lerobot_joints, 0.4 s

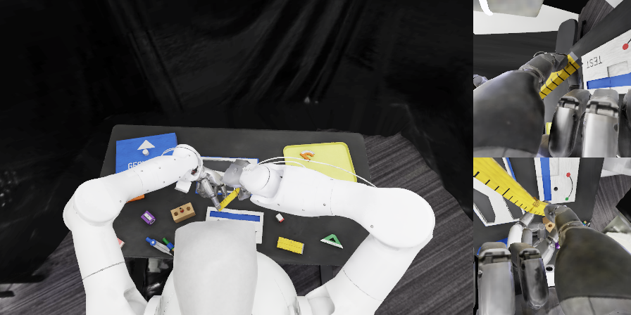R joints 135 -31 -43 116 -70 12 -12, 387 -30 254, 2 -8 -100, -81 -59 3, 33, tips -46 -75 199, -44 -116 198, -22 -77 99, -3 -78 93, 16 -85 82. L joints 106 -24 -45 77 -26 46 5, 352 24 168, -88 -27 -39, 47 -31 -83, 8, tips -43 83 193, -45 99 192, -28 75 100, -8 77 94, 9 86 86. Camera 78 -28 1154, 43 -1 -90, -1 -100 0
{"right_j1.pos": 135.2, "right_j2.pos": -31.0, "right_j3.pos": -43.0, "right_j4.pos": 116.1, "right_j5.pos": -70.3, "right_j6.pos": 11.5, "right_j7.pos": -12.5, "right_grip.pos": 35, "right_thumb_x.pos": -46.2, "right_thumb_y.pos": -75.4, "right_thumb_z.pos": 199.1, "right_index_x.pos": -44.3, "right_index_y.pos": -115.9, "right_index_z.pos": 198.5, "right_middle_x.pos": -22.3, "right_middle_y.pos": -77.2, "right_middle_z.pos": 98.6, "right_ring_x.pos": -2.7, "right_ring_y.pos": -78.1, "right_ring_z.pos": 93.0, "right_little_x.pos": 15.9, "right_little_y.pos": -85.0, "right_little_z.pos": 82.5, "left_j1.pos": 106.4, "left_j2.pos": -23.6, "left_j3.pos": -44.9, "left_j4.pos": 77.4, "left_j5.pos": -26.1, "left_j6.pos": 45.7, "left_j7.pos": 5.4, "left_grip.pos": 9, "left_thumb_x.pos": -43.1, "left_thumb_y.pos": 83.2, "left_thumb_z.pos": 192.5, "left_index_x.pos": -45.1, "left_index_y.pos": 99.3, "left_index_z.pos": 191.8, "left_middle_x.pos": -27.6, "left_middle_y.pos": 74.9, "left_middle_z.pos": 99.9, "left_ring_x.pos": -7.8, "left_ring_y.pos": 76.8, "left_ring_z.pos": 94.1, "left_little_x.pos": 9.4, "left_little_y.pos": 86.0, "left_little_z.pos": 86.2}

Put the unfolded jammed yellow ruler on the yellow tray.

{"right_j1.pos": 134.7, "right_j2.pos": -31.7, "right_j3.pos": -43.4, "right_j4.pos": 117.2, "right_j5.pos": -72.7, "right_j6.pos": 9.4, "right_j7.pos": -12.0, "right_grip.pos": 37, "right_thumb_x.pos": -45.9, "right_thumb_y.pos": -75.9, "right_thumb_z.pos": 198.9, "right_index_x.pos": -44.0, "right_index_y.pos": -115.2, "right_index_z.pos": 198.3, "right_middle_x.pos": -22.3, "right_middle_y.pos": -77.2, "right_middle_z.pos": 98.6, "right_ring_x.pos": -2.7, "right_ring_y.pos": -78.1, "right_ring_z.pos": 93.0, "right_little_x.pos": 15.9, "right_little_y.pos": -85.0, "right_little_z.pos": 82.5, "left_j1.pos": 106.1, "left_j2.pos": -22.3, "left_j3.pos": -47.1, "left_j4.pos": 76.1, "left_j5.pos": -25.8, "left_j6.pos": 45.6, "left_j7.pos": 9.8, "left_grip.pos": 0, "left_thumb_x.pos": -43.3, "left_thumb_y.pos": 82.8, "left_thumb_z.pos": 192.8, "left_index_x.pos": -45.1, "left_index_y.pos": 99.2, "left_index_z.pos": 191.7, "left_middle_x.pos": -27.6, "left_middle_y.pos": 74.9, "left_middle_z.pos": 99.9, "left_ring_x.pos": -7.8, "left_ring_y.pos": 76.8, "left_ring_z.pos": 94.2, "left_little_x.pos": 9.4, "left_little_y.pos": 86.0, "left_little_z.pos": 86.1}
